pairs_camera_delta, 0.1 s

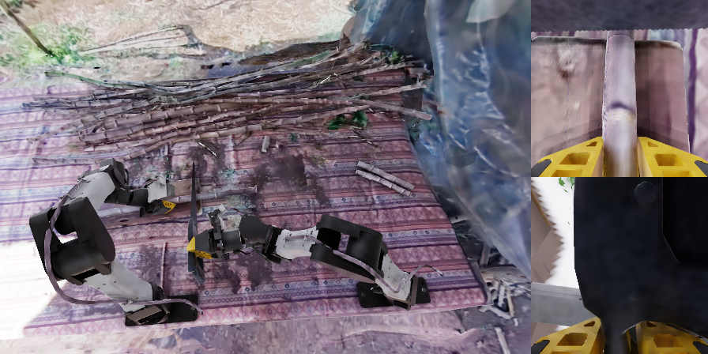R -195 192 746, -98 19 -5, 7 55 83, 19. L -299 78 883, 66 19 73, 20 89 -41, 18. Camera 872, 0 -41 -91

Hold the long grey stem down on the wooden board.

R: position x=-4 y=-27 z=+20 rotation rx=-1.2 ry=-0.8 rz=-0.8 grip=-19 | L: position x=+0 y=+0 z=+0 grip=-18
